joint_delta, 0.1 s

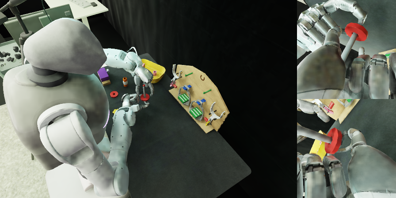R joints 20 -26 32 104 96 1 9, 407 38 98, 100 1 -7, 0 -100 -9, 64, tips -58 -60 202, -56 -139 201, -27 -79 96, -7 -82 91, 12 -87 82. L joints 59 -45 24 90 -110 20 24, 417 52 129, -26 -40 -88, 80 -60 4, 67, tips -59 57 197, -59 136 198, -26 79 97, -7 82 92, 11 86 82. Camera 86 -554 926, 32 54 -78, 86 -51 0

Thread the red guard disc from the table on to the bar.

R500500500500500500500457t500501500i500501500 L518483518534526538484503t500501500i500499500m500500500l500500500
